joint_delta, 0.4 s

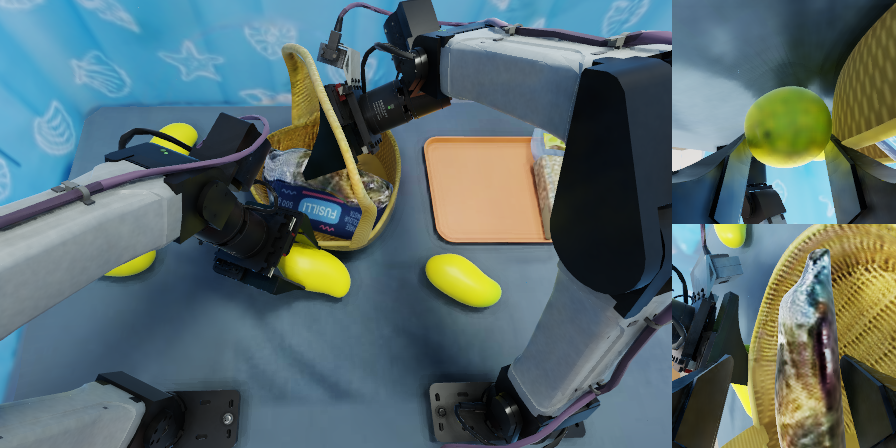R joints 15 116 82 -38 -62 -18, 338 13 112, -9 89 -45, 66 -29 -70, 87. L joints -24 85 46 -44 19 -92, 198 43 62, -2 -35 -94, 92 -38 12, 57. Camera 50 1 558, 39 -2 -92, -3 -100 1

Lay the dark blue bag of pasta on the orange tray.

R511537530402509380491 L500500500500500500460
